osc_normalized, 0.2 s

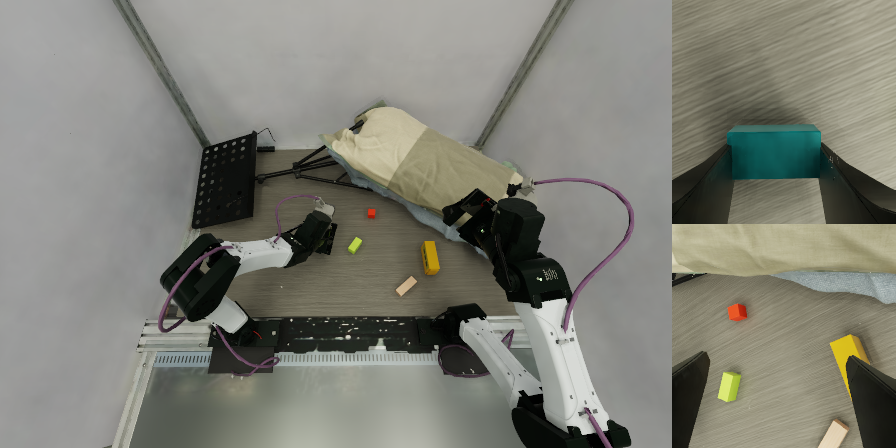R 230 -282 273, 88 -6 -47, -31 -82 -47, 87. L 294 77 34, 65 -26 -71, -36 -93 1, 50. Camera -110 12 854, 49 2 -87, -1 -100 -3

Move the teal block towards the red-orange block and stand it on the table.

[0.000, 0.000, 0.000, 0.000, 0.000, 0.000, -1.00, 0.000, -0.002, 0.000, 0.001, -0.009, 0.003, 0.81]
